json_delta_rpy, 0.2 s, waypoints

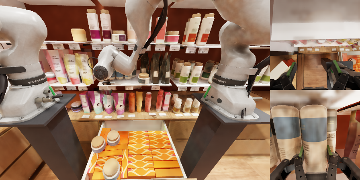R 338 172 659, 98 8 -17, -8 100 0, 57. L 137 683 956, 49 -1 -87, 1 -100 2, 91. Camera -427 -3 851, 89 -3 -46, -2 -100 1

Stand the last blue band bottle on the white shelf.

{"right": {"position": {"x": 13.5, "y": 21.2, "z": -1.2}, "rotation": {"roll": -0.1, "pitch": -0.7, "yaw": 1.3}, "grip": 0.19}}
